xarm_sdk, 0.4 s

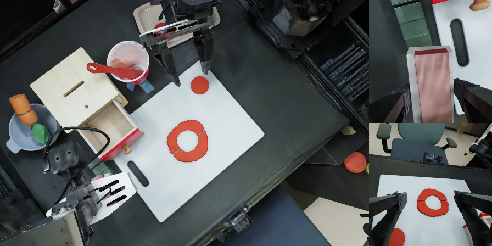R 11 -108 179, -86 30 -41, 19 94 29, 62. L -66 184 137, 14 -1 -99, -20 -98 -2, 36. Camera -110 11 693, 10 -9 -99, -63 -78 0
right.set_servo_cartesian([11.2, -107.7, 178.8, 144.8, -60.0, -159.9])
right.set_gripper_position(845)
left.set_servo_cartesian([-66.4, 184.3, 137.0, -178.9, -8.2, -11.6])
left.set_gripper_position(491)

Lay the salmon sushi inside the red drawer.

right.set_gripper_position(850)
left.set_servo_cartesian([-6.3, 144.0, 152.3, -180.1, -7.9, -4.1])
left.set_gripper_position(0)
